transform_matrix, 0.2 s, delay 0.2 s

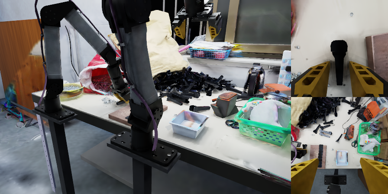R 274 -270 326, 49 0 -87, 1 -100 1, 93. L 285 80 15, 32 -7 -94, -22 -98 0, 39. Camera -377 -501 337, 78 53 -33, 57 -82 0
right matrix: 0.870 0.012 0.494 0.274 0.014 -1.000 -0.001 -0.270 0.494 0.008 -0.870 0.326; gripper: 0.093
left matrix: 0.921 -0.220 0.323 0.285 -0.209 -0.976 -0.068 0.080 0.330 -0.004 -0.944 0.015; gripper: 0.039

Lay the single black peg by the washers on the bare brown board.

left matrix: 0.921 -0.220 0.322 0.285 -0.209 -0.975 -0.068 0.080 0.329 -0.005 -0.944 0.015; gripper: 0.000
